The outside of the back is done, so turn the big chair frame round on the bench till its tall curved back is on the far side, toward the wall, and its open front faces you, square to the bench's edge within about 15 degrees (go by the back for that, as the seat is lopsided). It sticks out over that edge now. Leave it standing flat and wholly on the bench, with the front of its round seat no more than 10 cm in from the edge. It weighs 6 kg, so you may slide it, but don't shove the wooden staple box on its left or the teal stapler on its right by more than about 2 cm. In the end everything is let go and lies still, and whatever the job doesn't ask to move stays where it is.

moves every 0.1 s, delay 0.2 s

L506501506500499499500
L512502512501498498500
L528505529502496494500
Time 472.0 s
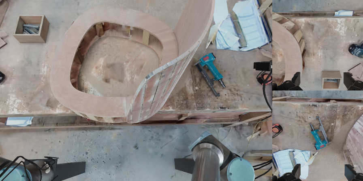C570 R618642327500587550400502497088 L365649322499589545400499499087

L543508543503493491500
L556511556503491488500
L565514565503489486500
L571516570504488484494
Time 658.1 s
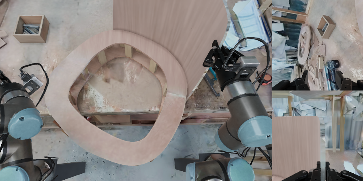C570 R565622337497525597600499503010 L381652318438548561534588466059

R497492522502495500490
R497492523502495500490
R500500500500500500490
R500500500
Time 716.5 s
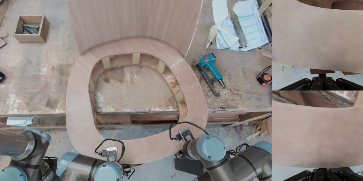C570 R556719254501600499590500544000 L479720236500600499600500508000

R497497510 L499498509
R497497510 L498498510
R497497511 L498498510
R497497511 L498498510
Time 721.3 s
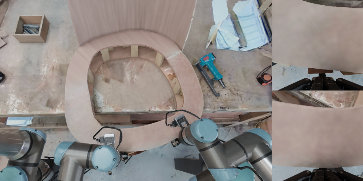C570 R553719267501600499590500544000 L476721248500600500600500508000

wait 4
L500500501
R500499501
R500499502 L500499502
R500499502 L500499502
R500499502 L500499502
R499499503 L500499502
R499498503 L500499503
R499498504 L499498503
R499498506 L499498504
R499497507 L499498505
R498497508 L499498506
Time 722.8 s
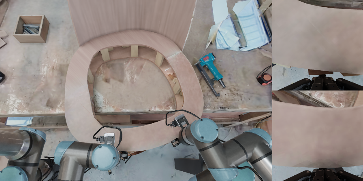C570 R553719267501600499590500544000 L476721249500600500600500508000

R498497508 L499499507
R498498509 L499499507
R498498510 L499499508
R498498510 L500499508
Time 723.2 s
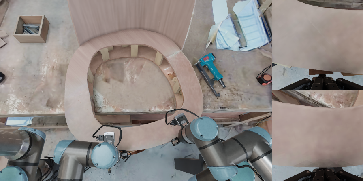C570 R553719268501600499590500544000 L476721250500600500600500508000

R498498510 L499499509
R498497511 L499499509
R498497511 L499499509
R498497511 L499499509
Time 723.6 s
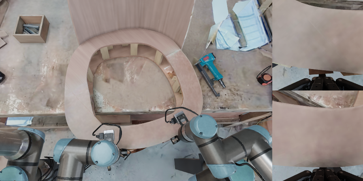C570 R553718270501600499590500544000 L476721252500600500600500508000

R498498511 L499499509
R500500500 L500500500
R500500500 L500500500
hold
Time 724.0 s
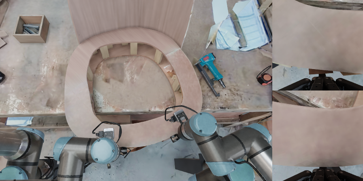C570 R553718272501600499590500544000 L476720254500600499600500508000

hold
hold
hold
hold
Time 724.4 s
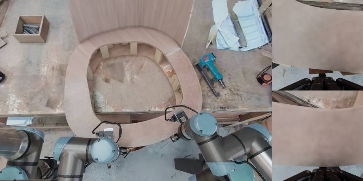C570 R552718272501600499590500544000 L476720254500600500600500508000

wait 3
R500495500
R500491500
R500488500
R500486501
R499488502 L500500501
R499492502 L500500502
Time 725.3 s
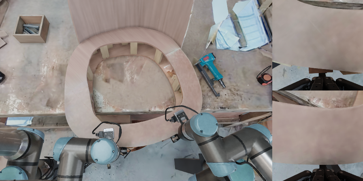C570 R553717272501600499590500544000 L476720253500600500600500508000

R499495502 L500500503
R499497502 L500500503
R499498503 L500500503
R499498503 L500500503
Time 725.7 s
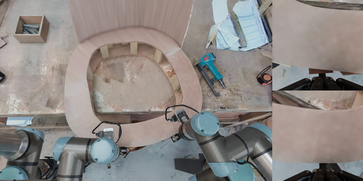C570 R552715272501600499590500544000 L476720254500600500600500508000

R499499503 L500500503
R500499503 L500500504
R500499503 L500500504
R500499503 L500500505
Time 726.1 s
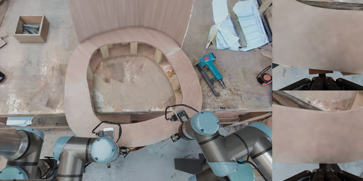C570 R552714272501600499590500544000 L476720254500600499600500508000

R500499504 L500500505
R499499504 L500500505
R499499505 L500499506
R499499505 L499499506
R499499506 L499499507
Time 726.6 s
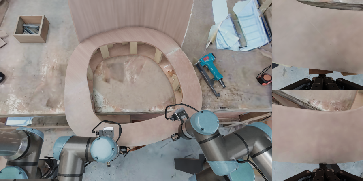C570 R552714273501600499590500544000 L475720255500600499600500508000

R499499506 L499499507
R499499506 L500499507
R499499507 L500499507
R499499507 L500500508
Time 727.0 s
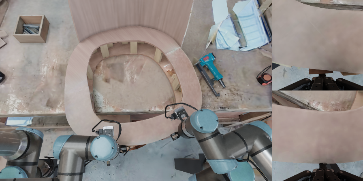C570 R552714274501600499590500544000 L475720256500600499600500508000

R499499507 L500500508
R499499507 L500500508
R499499507 L499500508
R499499508 L499499508
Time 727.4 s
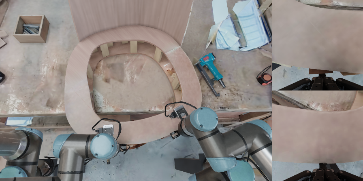C570 R552714275501600499590500544000 L475720257500600499600500508000

R498499508 L499499508
R498499508 L499499508
R498499508 L500499508
R499499508 L500499508
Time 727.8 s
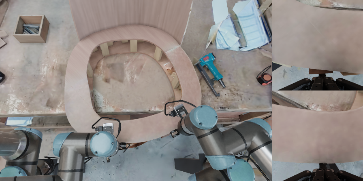C570 R552714277501600499590500544000 L475720259500600499600500508000

R499499508 L500499508
R499499508 L500499508
R499499507 L500500508
R498499507 L499500508
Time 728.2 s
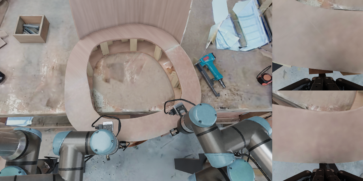C570 R552714278501600499590500544000 L475720260500600499600500508000

R498499507 L499500508
R498499508 L499499508
R499499508 L500499508
R499499508 L500499508
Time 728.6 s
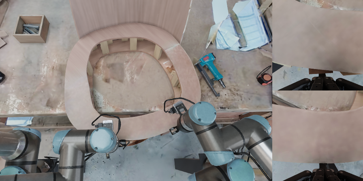C570 R551714279501600499590500544000 L474720261500600499600500508000

R499499508 L500499508
R499499508 L500499508
R499499508 L500499508
R498499508 L499500508
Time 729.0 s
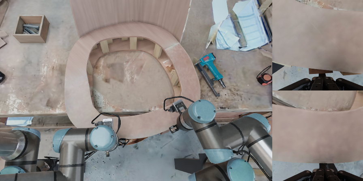C570 R551714281501600499590500544000 L474720263500600499600500508000

R498499508 L499500508
R498499508 L499500508
R499498508 L500500508
R499498508 L500499508
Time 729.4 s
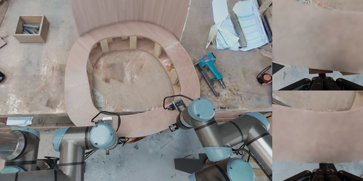C570 R551714283501600499590500544000 L474720265500600499600500508000

R499498508 L500499508
R499499507 L500499508
R498499507 L500499508
R498499507 L500499508
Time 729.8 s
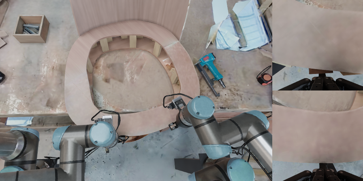C570 R551714284501600499590500544000 L474720266500600499600500508000

R498499507 L499499508
R499499508 L499499508
R499499508 L499499508
R499499508 L500499508
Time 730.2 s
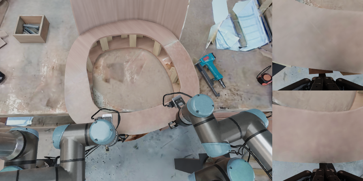C570 R551714286501600499590500544000 L473720268500600499600500508000

R499499508 L500500508
R499499508 L500500508
R499499507 L500500508
R498499507 L500499509
